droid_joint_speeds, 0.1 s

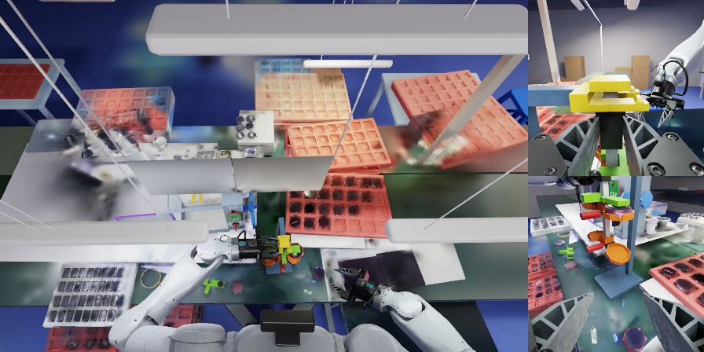R joints -19 22 -32 -124 47 -23 29, 232 -207 200, 46 78 -42, 86 -51 0, 50. L joints 81 -38 -58 -117 -46 2 -44, 310 -22 304, 10 -99 -4, -99 -10 -1, 20. Camera 30 56 1284, 49 0 -87, 1 -100 1

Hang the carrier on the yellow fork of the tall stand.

[0.00, 0.00, 0.00, 0.00, 0.00, 0.00, 0.00, 0.39, 0.02, -0.02, 0.03, 0.04, 0.03, -0.08, -0.01, 1.00]
